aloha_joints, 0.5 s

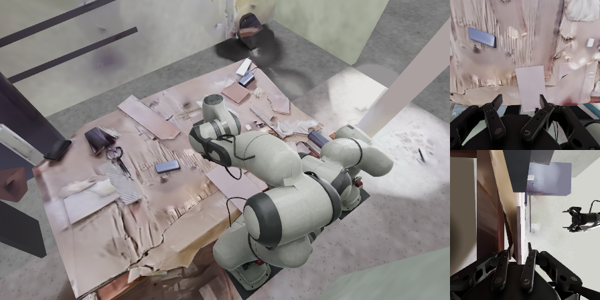R joints 85 59 18 -126 -93 71 92, 167 94 1, 98 17 7, -7 -1 100, 38. L joints 10 -26 -27 -147 -14 122 -9, 377 181 251, 0 -1 -100, 1 -100 1, 88. Camera -126 472 1154, 47 -31 -83, -56 -83 0
[0.173, -0.455, -0.478, -2.572, -0.237, 2.135, -0.158, 1.00, 1.491, 1.034, 0.319, -2.197, -1.626, 1.237, 1.597, 0.43]

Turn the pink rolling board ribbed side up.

[0.168, -0.485, -0.468, -2.573, -0.240, 2.107, -0.154, 1.00, 1.492, 1.034, 0.319, -2.196, -1.625, 1.238, 1.597, 0.43]
